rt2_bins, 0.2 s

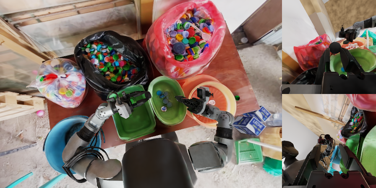R 184 -162 198, 56 79 26, 34 7 -94, 45. L 227 -25 234, 8 -99 7, -90 -10 -42, 23. Camera 160 7 724, 16 -4 -99, -25 -97 0

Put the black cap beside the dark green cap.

0 131 157 137 143 112 145 115 119 123 131 121 118 117 213
